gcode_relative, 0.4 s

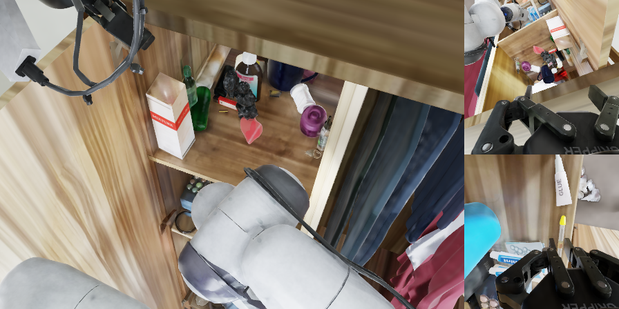R 398 102 -373, 32 3 -95, -94 16 -31, 20. L 315 240 468, 49 -20 -85, 56 82 14, 88. Camera -105 6 835, 56 13 -82, 22 -98 0

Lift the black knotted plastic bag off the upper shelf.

T1 G91 G1 X0.1 Y0.4 Z0.4 A0.0 B0.0 C0.0 S19.5
T2 G91 G1 X0.0 Y0.0 Z0.0 A0.0 B0.0 C0.0 S88.4
